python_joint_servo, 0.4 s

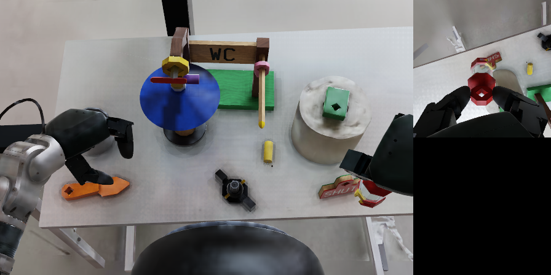R joints -53 -116 66 -26 -29 -28 -25, 227 -204 201, 25 -7 -97, 28 96 0, 28, tips -14 68 131, -15 104 129, -50 44 61. L joints -18 54 -14 3 15 -9 -30, 284 169 103, -33 -53 -78, 85 -52 0, 37, tips 29 63 122, 32 108 128, 53 42 46. Camera -8 5 766, 46 3 -89, 1 -100 -3
right.servo_j([-0.919, -2.031, 1.159, -0.446, -0.514, -0.492, -0.440])
right.gripper.move(0.028)
right.move_thumb(-0.014, 0.068, 0.131)
right.move_index(-0.015, 0.104, 0.129)
right.move_middle(-0.050, 0.044, 0.061)
left.servo_j([-0.314, 0.937, -0.247, 0.050, 0.260, -0.164, -0.531])
left.gripper.move(0.037)
left.move_thumb(0.029, 0.063, 0.122)
left.move_index(0.032, 0.108, 0.128)
left.move_middle(0.053, 0.042, 0.046)

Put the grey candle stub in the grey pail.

right.gripper.move(0.000)
right.move_index(-0.015, 0.105, 0.129)
left.servo_j([-0.220, 0.909, -0.351, -0.273, 0.470, -0.028, -0.502])
left.gripper.move(0.035)
left.move_thumb(0.028, 0.063, 0.122)
left.move_index(0.032, 0.107, 0.128)
